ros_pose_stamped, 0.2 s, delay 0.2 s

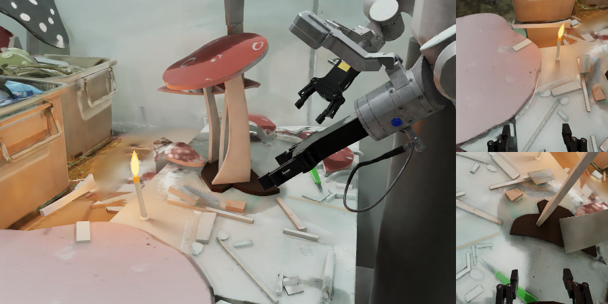R 233 -177 167, 57 38 -73, 76 -59 28, 60. L 246 230 200, 79 -11 -61, -14 -99 0, 70. Camera 171 767 447, 24 -89 -38, -97 -26 0
right_pose: {position: {x: 0.2333, y: -0.1767, z: 0.1669}, orientation: {x: -0.811, y: -0.454, z: -0.367, w: 0.031}}
right_gripper: {position: 0.0597}
left_pose: {position: {x: 0.2459, y: 0.2296, z: 0.2001}, orientation: {x: 0.894, y: -0.063, z: 0.442, w: 0.030}}
left_gripper: {position: 0.0700}

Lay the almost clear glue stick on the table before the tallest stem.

right_pose: {position: {x: 0.2362, y: -0.1481, z: 0.1412}, orientation: {x: -0.693, y: -0.654, z: -0.302, w: 0.021}}
right_gripper: {position: 0.0502}
